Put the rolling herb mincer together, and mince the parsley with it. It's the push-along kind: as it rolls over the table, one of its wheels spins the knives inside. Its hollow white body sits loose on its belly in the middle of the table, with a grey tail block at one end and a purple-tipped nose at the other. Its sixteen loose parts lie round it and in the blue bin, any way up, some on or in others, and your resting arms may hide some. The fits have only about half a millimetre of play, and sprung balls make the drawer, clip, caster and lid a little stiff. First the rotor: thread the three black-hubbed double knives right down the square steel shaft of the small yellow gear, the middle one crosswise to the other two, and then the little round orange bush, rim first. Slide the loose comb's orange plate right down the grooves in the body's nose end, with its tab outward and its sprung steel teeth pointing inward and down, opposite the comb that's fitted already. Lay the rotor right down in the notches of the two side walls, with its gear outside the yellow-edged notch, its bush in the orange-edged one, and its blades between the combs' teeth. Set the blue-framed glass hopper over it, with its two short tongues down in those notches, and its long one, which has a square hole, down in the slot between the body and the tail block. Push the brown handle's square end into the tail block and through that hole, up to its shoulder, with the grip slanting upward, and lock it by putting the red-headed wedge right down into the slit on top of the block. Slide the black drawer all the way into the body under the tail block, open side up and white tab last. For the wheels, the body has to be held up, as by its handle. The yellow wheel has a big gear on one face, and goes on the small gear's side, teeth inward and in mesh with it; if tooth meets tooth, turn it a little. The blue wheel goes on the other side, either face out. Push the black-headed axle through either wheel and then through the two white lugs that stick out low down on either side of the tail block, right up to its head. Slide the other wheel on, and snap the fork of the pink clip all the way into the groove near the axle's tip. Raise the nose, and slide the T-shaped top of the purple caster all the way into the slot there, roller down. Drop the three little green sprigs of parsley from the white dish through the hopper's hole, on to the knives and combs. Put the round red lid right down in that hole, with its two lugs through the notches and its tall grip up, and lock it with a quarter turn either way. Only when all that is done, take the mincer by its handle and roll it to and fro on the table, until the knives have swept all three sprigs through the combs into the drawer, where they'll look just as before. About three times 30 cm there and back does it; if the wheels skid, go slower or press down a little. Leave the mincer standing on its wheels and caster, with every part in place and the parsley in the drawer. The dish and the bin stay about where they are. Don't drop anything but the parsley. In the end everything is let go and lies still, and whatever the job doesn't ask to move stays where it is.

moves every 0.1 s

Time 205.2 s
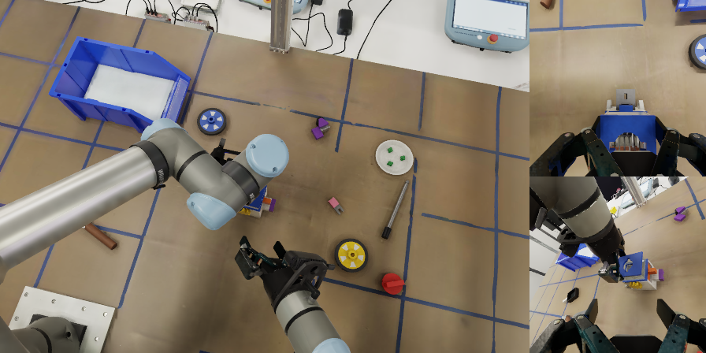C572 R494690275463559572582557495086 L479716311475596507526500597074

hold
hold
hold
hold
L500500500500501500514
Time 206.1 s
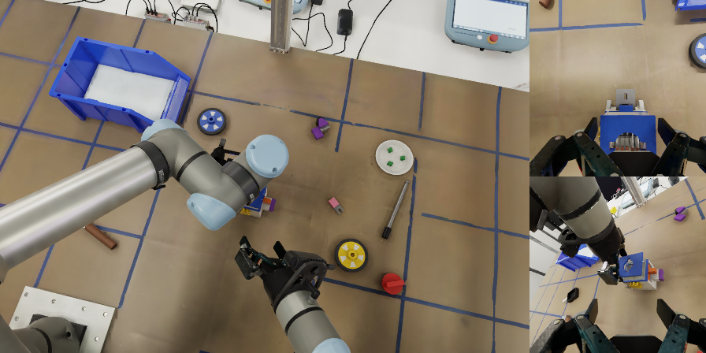C572 R494690275463559572582557495086 L480716311475596507527500596087

hold
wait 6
L502494500
L503489499
L504486499
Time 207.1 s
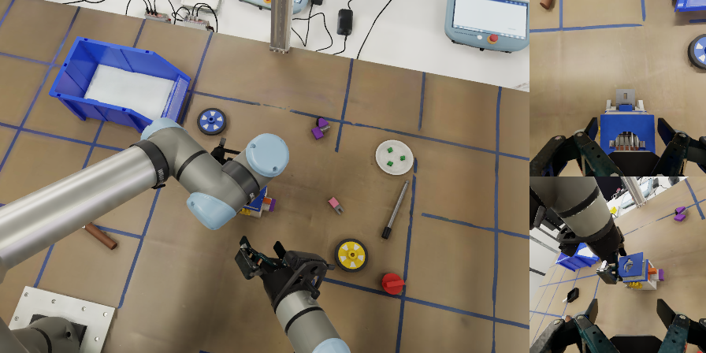C572 R494690275463559572582557495086 L480715311475596507527500596087

L505483498
L506481498
L505482498
L506480498
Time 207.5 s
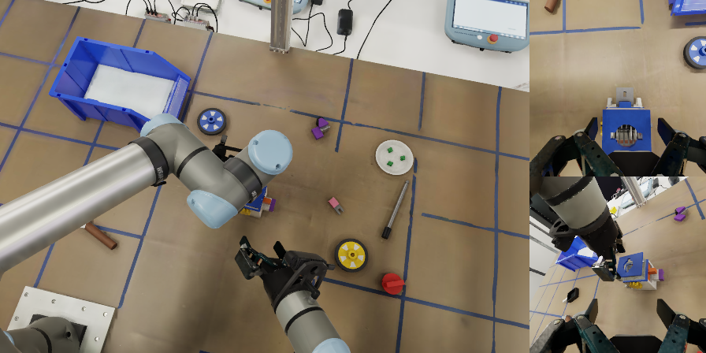C572 R494690275463559572582557495086 L481711310475596507527500596087

L506480498
L505481498
L504486498
L503491498
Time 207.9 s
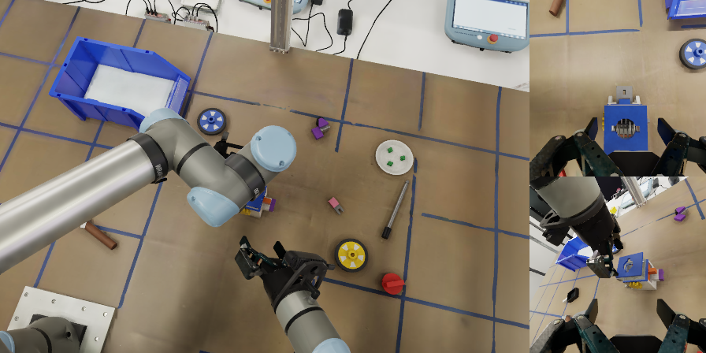C572 R494690275463559572582557495086 L482706310475596507527500596087

L502495499
L501498499
hold
hold
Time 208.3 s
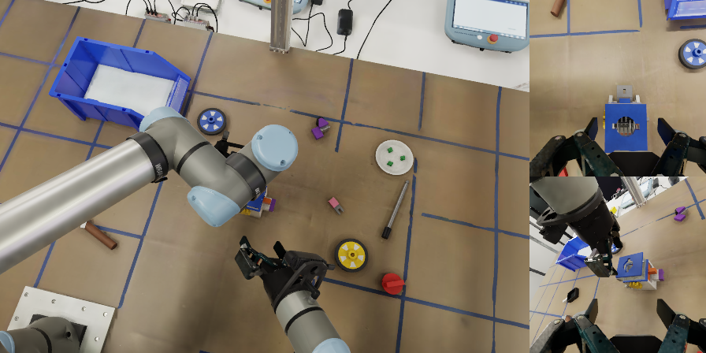C572 R494690275463559572582557495086 L482705310475596507527500596087

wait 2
L497502502500498500500
L489505507499494500500
L476509514498486499500
L459515523497477498500
L442520531496467497500
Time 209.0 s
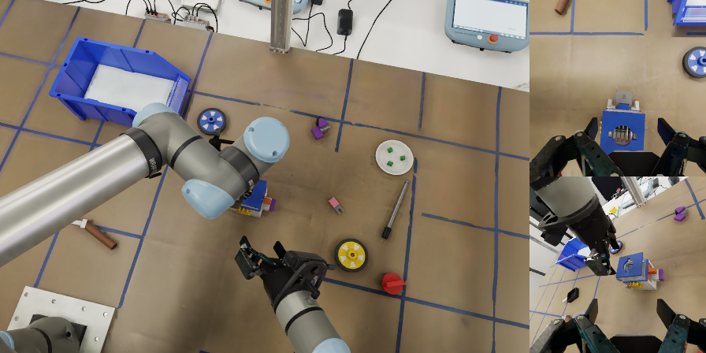C572 R494690275463559572582557495086 L478707313475597504517501599087

L424524537495456496500
L409528540494447495500
L395531540492438495500
L384533537491430495500
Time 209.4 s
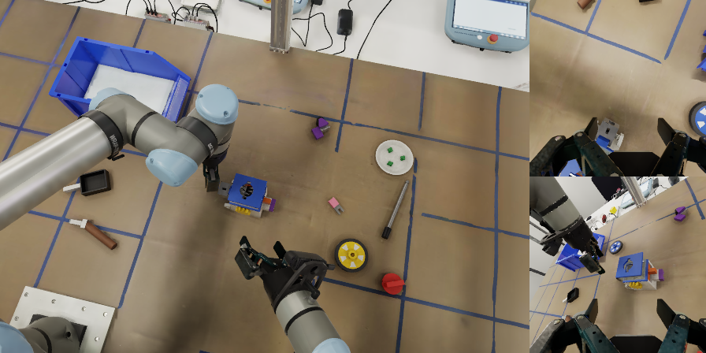C572 R494690275463559572582557495086 L457713322480597489476506597087

L408526527493445496500
L403526522492440496500
L398526517491434496500
L386527513489424496500
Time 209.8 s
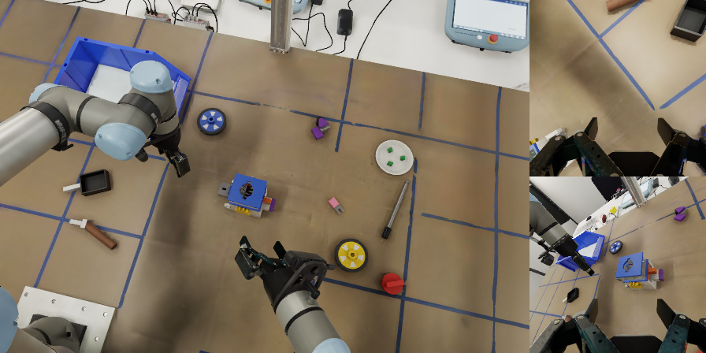C572 R494690275463559572582557495086 L433720328493597475431513571087

L377528507486415495500
L404521503489433496500
L404520497487430496500
L405518492485427495500
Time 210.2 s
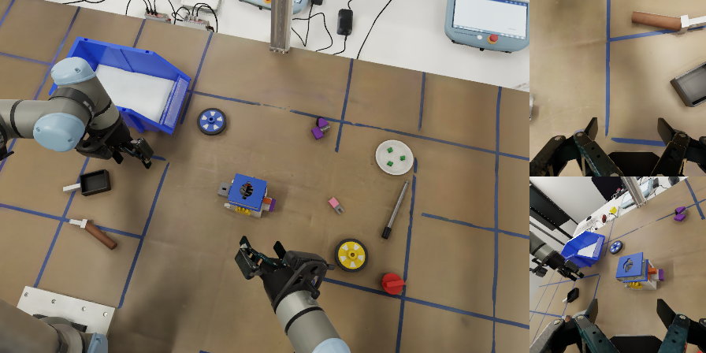C572 R494690275463559572582557495086 L407726329515594468403521515087

L400518488483420494500
L398517483480414493500
L401515480479413492500
L407512478478414490500
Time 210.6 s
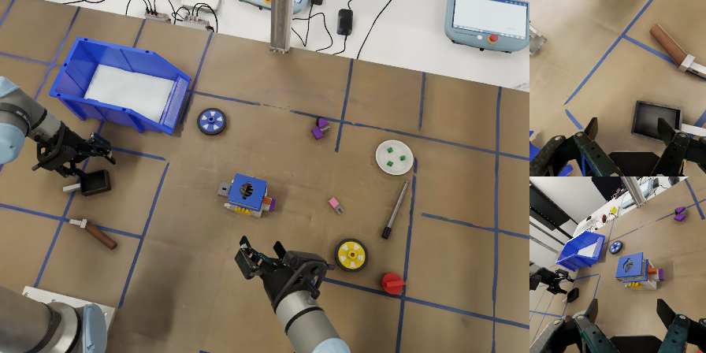C572 R494690275463559572582557495086 L383730326541587474418523447087

L415509477478417489500
L423506477478422487500
L431504478480428486500
L439502480482435486500
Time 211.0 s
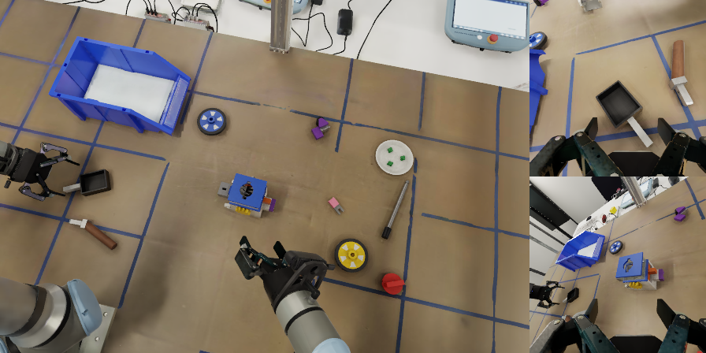C572 R494690275463559572582557495086 L363732321561579494471515405087

L447501482484443486500
L456500485487452488500
L466500488489462490500
L476500491492473492500
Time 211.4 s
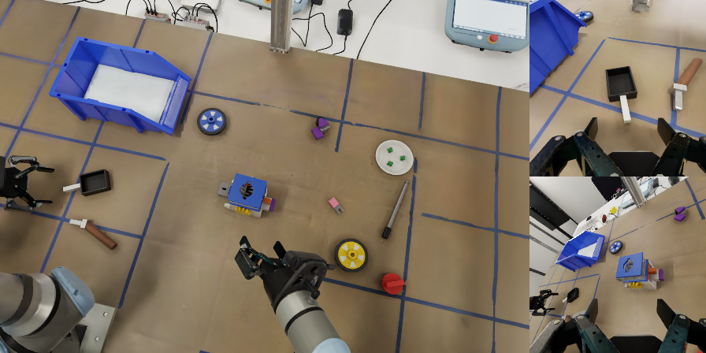C572 R494690275463559572582557495086 L352732317567573512514504401087

L485500494495483495500
L491500496497490497500
L495500498499495498500
L498500499
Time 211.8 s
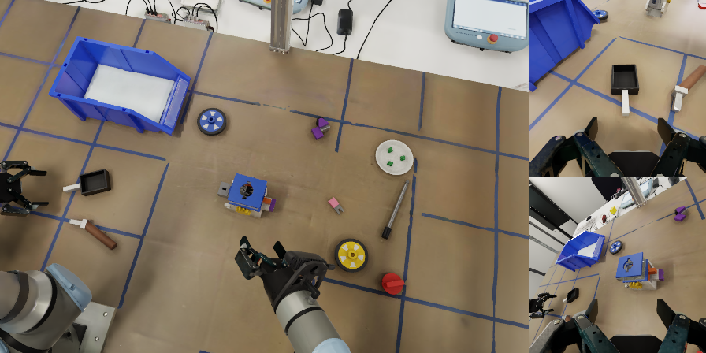C572 R494690275463559572582557495086 L349731316568571518525500403087

hold
hold
hold
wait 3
L502502500500500500460
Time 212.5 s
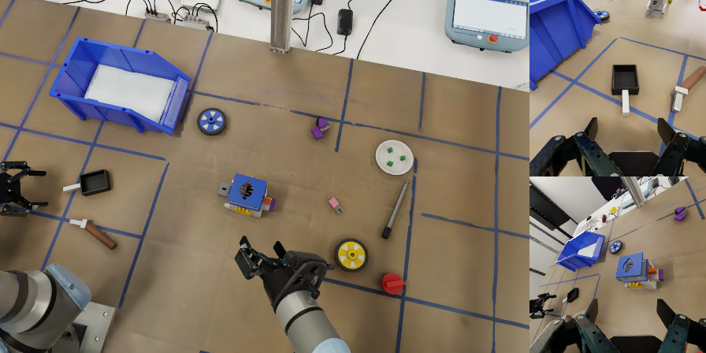C572 R494690275463559572582557495086 L349731316568571518526500403087

L503504501500500500460
L505505501500500500460
L506507502
L507507502500500500460
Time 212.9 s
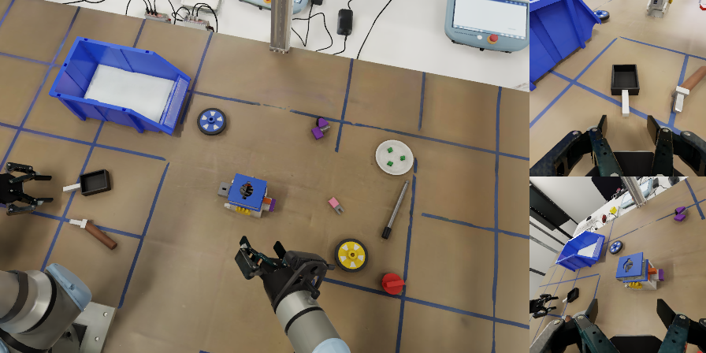C572 R494690275463559572582557495086 L350733316568571518526500403055

L507507502500500500470
L510510503500500500484
L512512503500500500485
L511511503500500500491
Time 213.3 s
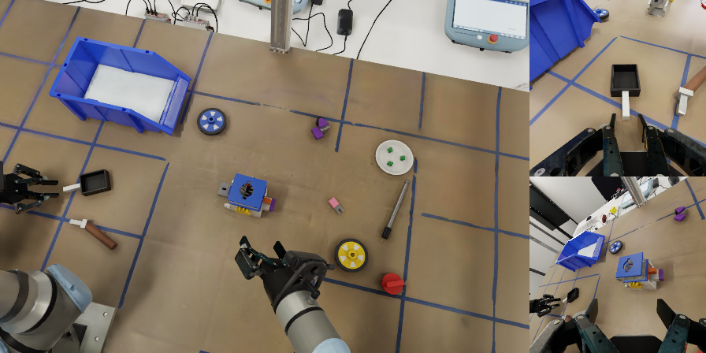C572 R494690275463559572582557495086 L352735316569570518526500403033

L511512503
L511512503
L511512503
L509510503
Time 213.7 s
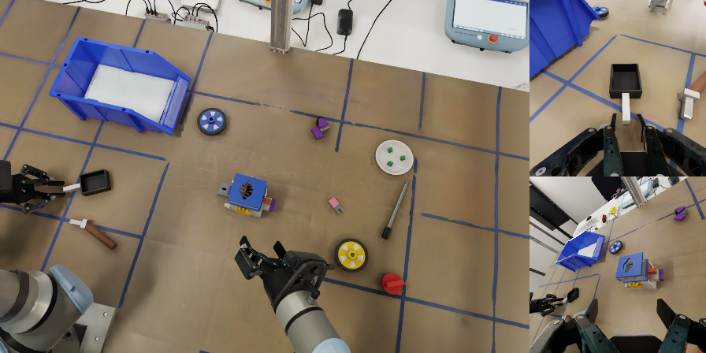C572 R494690275463559572582557495086 L355737317569570518526500403032

L508508503
L506506502
L505505502
L503503501500501501468
